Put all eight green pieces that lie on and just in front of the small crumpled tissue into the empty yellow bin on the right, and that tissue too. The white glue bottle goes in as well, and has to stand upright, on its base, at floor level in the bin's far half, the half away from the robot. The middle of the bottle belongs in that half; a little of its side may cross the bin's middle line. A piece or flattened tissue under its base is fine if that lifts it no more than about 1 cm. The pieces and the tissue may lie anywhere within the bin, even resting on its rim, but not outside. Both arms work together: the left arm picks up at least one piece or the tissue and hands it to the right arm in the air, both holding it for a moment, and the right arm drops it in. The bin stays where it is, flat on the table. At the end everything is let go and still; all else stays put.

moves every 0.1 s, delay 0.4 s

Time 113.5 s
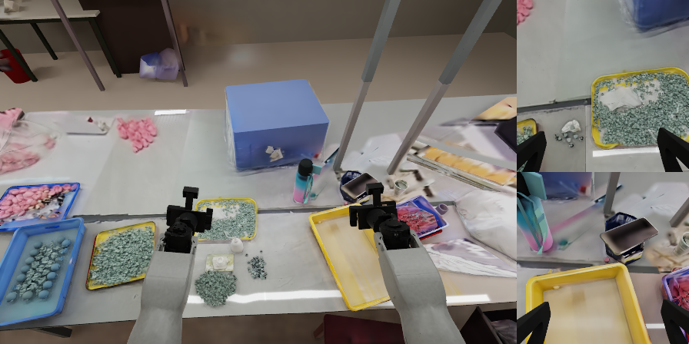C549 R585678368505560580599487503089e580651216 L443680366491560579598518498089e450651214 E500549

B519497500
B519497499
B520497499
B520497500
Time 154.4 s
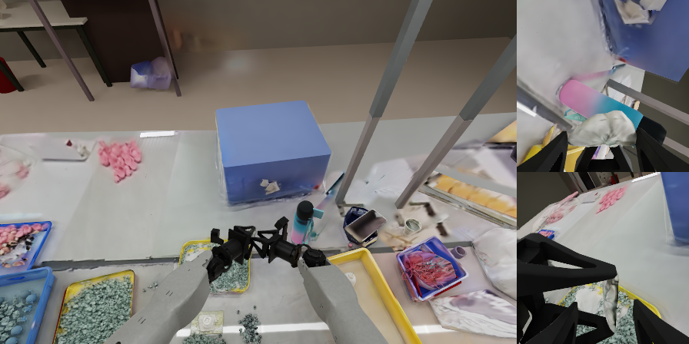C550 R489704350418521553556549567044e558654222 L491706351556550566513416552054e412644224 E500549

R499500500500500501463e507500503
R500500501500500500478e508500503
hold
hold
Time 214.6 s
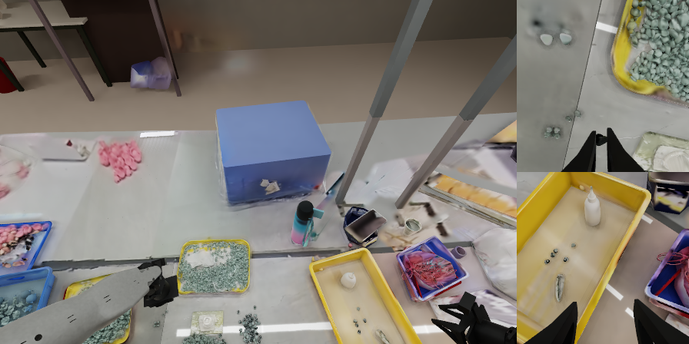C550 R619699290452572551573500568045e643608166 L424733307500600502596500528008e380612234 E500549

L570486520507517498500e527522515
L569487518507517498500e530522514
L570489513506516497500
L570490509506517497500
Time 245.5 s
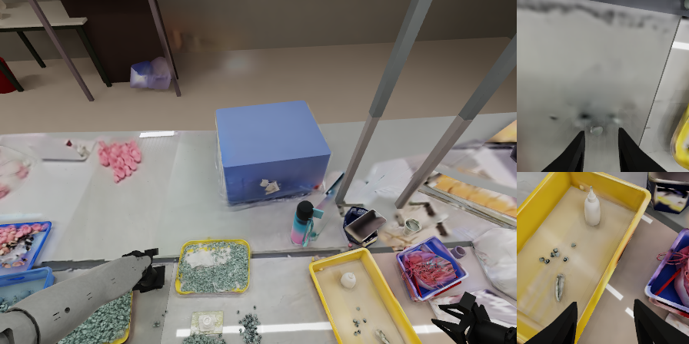C550 R616701286453572552574500567045e638610162 L402746322500600501599500516026e383615247 E500549

L500505496
L500504497
L499503498e500497504
L500503497e499497504
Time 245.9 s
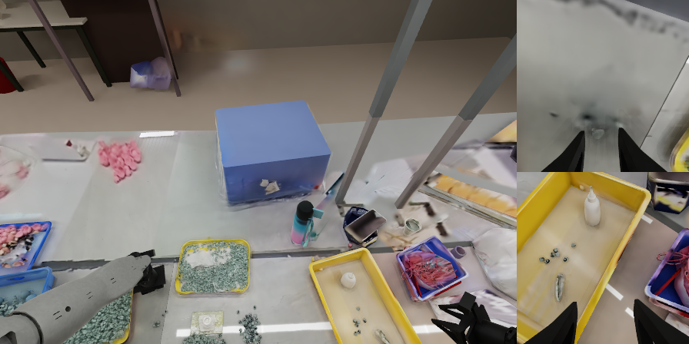C550 R616701286453572552574500567045e638610162 L402748321499600501595500530026e384617246 E500549

L499502500
L499502501
L499503499
L500503498
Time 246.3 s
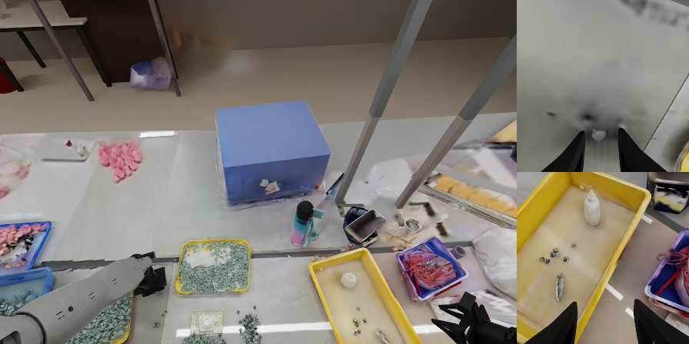C550 R616701286453572552574500567045e638610162 L402749320499600500595501531026e384617246 E500549

L500503498
L500503499501500500480
L500502500501500500480
L498502499501500501491
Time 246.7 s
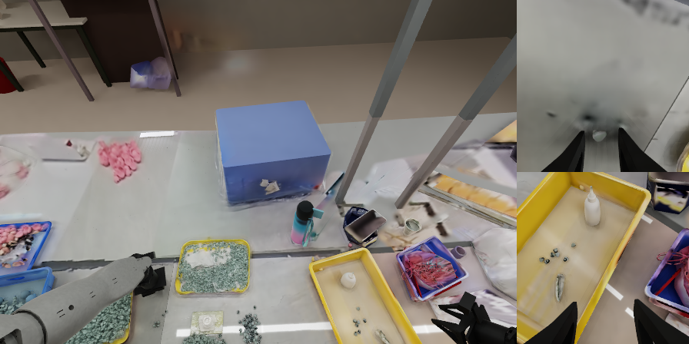C550 R616701286453572552574500567045e638610162 L402750320499600499595501531026e385617247 E500549

L499502496
L499502496
L499502497
L499502497
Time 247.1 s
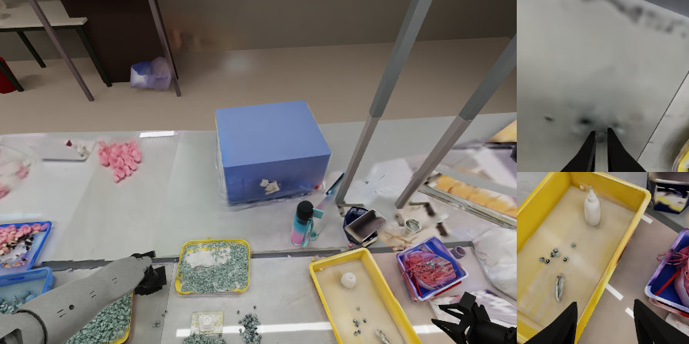C550 R616701286453572552574500567045e638610162 L402749321500600501595500531009e385617247 E500549

L499502497
L499501497
L500501497
L500501497
L500501497
L500501497
L500501498
L500501497
L500501498
L500501498
L500501498
L497497500
L494493501
L496482502
L496472502
L512462495501502499500
L526458486502504499500
L545467476503506498500
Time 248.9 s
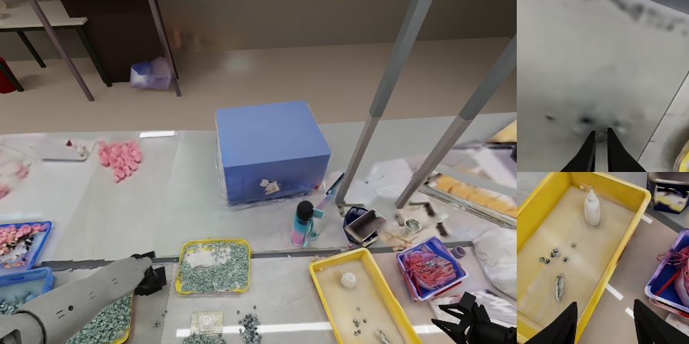C550 R616701286453572552574500567045e638610162 L402749320499600501595501531009e383616246 E500549

L553478472503506498500
L563486481504511498500
L568489494505516497500
L572488509506517497500e517519505
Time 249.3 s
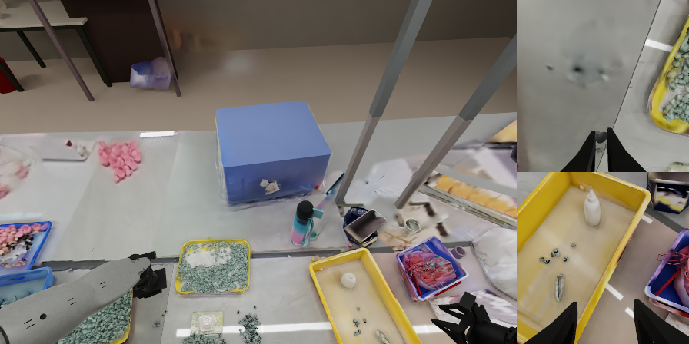C550 R616701286453572552574500567045e638610162 L408737314499600501596501527009e376610241 E500549

L575487516506516497500e522524509
L578488516506516496500
L578491510505517496500
L576489513506517497500
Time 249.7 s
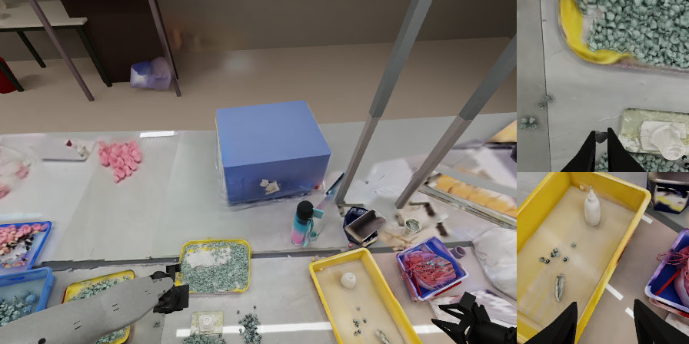C550 R616701286453572552574500567045e638610162 L431734303501600505600499509009e375611238 E500549

L575487517507516497500
L576485517507517496500e534521518
L576486514507517496500e536521518
L577488506506516496500
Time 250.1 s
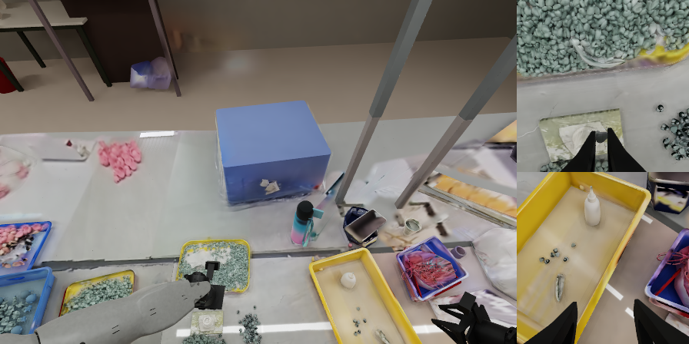C550 R616701286453572552574500567045e638610162 L460732305506599511599496485009e385620242 E500549

L577490501505517497500
L576489501505517497500
L575487504506515497500
L574486502506515497500
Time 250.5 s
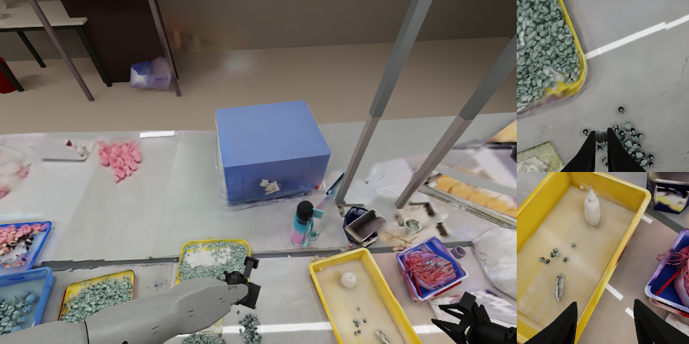C550 R616701286453572552574500567045e638610162 L488729308512598517592495462009e398628249 E500549

L574487498506516497500
L574489494506516497500
L574489493506516497500
L572491494506518497500
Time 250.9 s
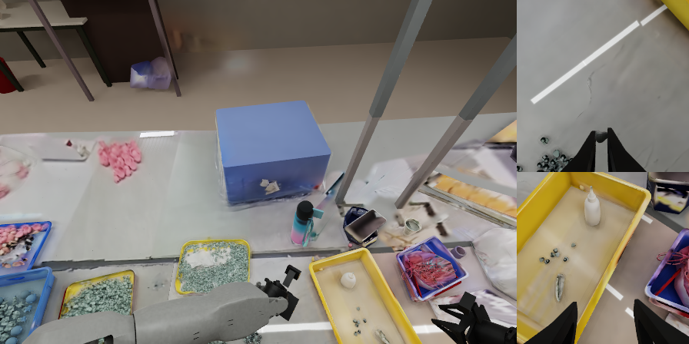C550 R616701286453572552574500567045e638610162 L517729302519596519581496441009e413634255 E500549

L570493496507519497500
L559510502505511498500
L552525504503503498500e556512491
L536532505e547514482
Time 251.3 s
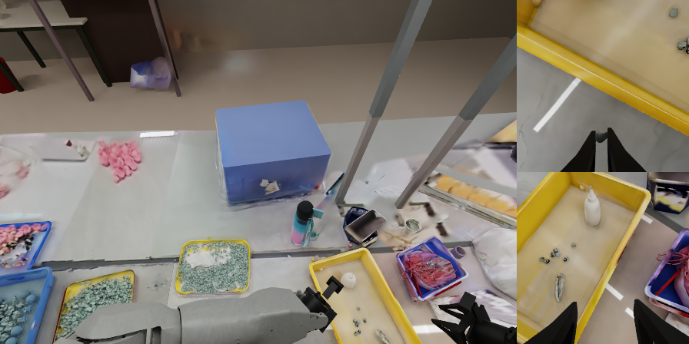C550 R616701286453572552574500567045e638610162 L544728295527594520564498423009e431638261 E500549

L524533495
L511523496
L506509507
L503499511501499500511e505504492
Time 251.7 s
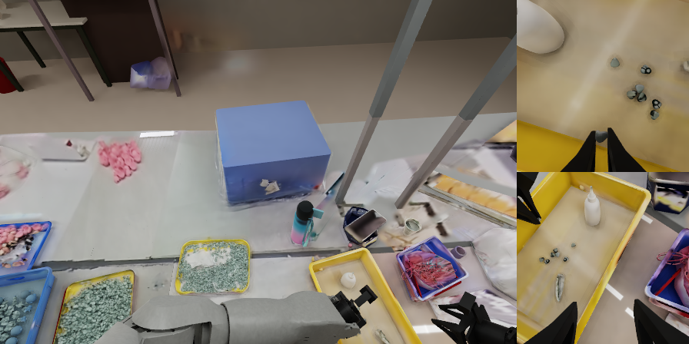C550 R617701286453572552574500567045e638610162 L566735294532592522553502415009e451640263 E500549

L502495512501499500511e502504492
L498486506500499500508
L492479500
L482458507
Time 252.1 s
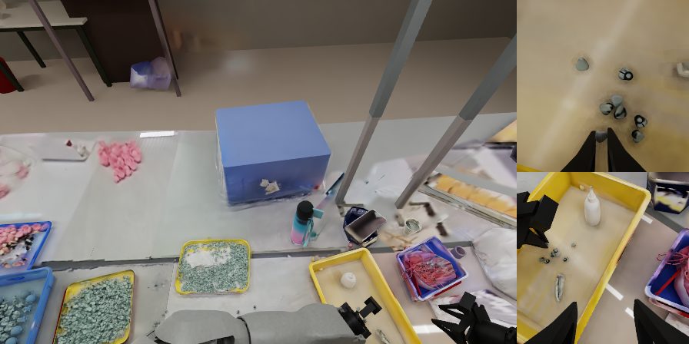C550 R617701286453572552574500567045e638610162 L570745290531593520552501415011e459643258 E500549

L469447515
L457445519
L450448521
L453461519
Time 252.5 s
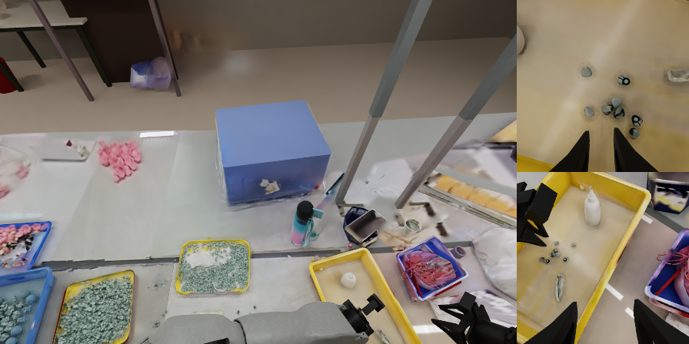C550 R617701286453572552574500567045e638610162 L570738289532593519552500414019e455644256 E500549

L459471517e457478519
L474482514e473479523
L487484516
L497486518503499498500
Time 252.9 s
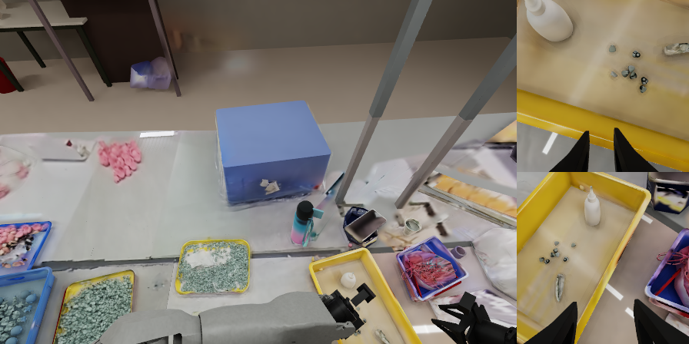C550 R616701286453572552574500567045e638610162 L556719292532593519552500415019e437641258 E500549

L500491510
L500494509
L499495508
L499495508
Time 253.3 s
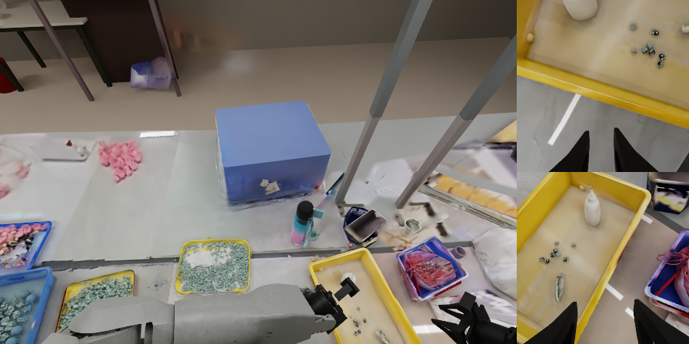C550 R616701286453572552574500567045e638610162 L546714294531593520553501415019e426636263 E500549

L499495509
L500496506
L500497504
L500497503
L500499502
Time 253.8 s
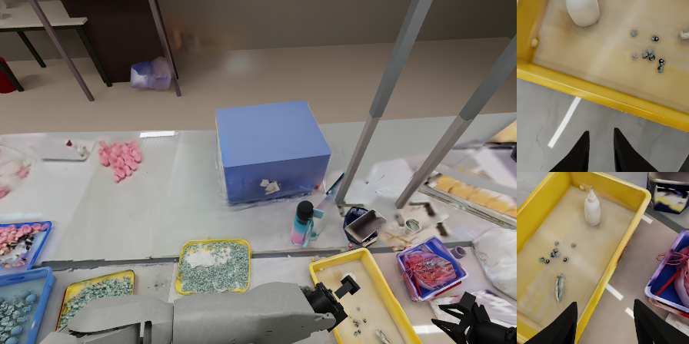C550 R616701286453572552574500567045e638610162 L546713295532593520553500415019e426635263 E500549

hold
hold
hold
hold
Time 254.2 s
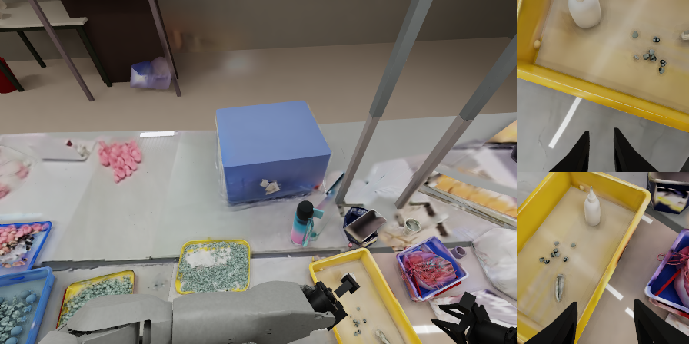C550 R616701286453572552574500567045e638610162 L546713296532593521553501415019e426635264 E500549

hold
hold
hold
hold
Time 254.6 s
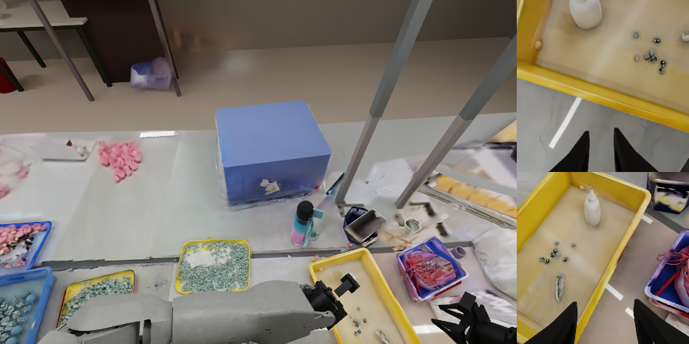C550 R616701286453572552574500567045e638610162 L546712296532593521553501415019e426635264 E500549

hold
hold
hold
hold
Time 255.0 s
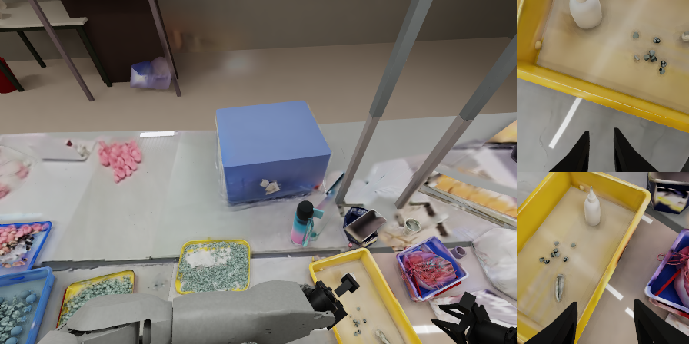C550 R616701286453572552574500567045e638610162 L546712296532593521553501415019e426635264 E500549

hold
hold
hold
hold
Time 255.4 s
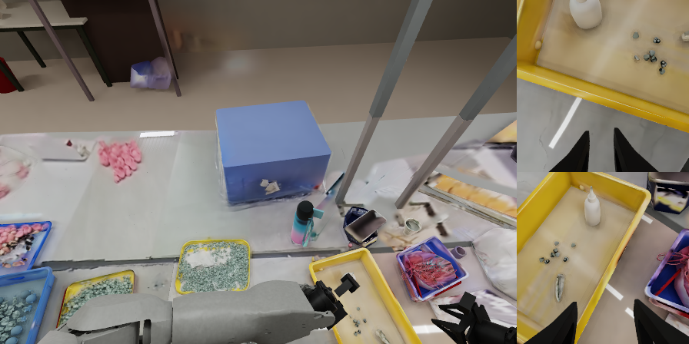C550 R616701286453572552574500567045e638610162 L546712296532593521553501415019e426635264 E500549

done
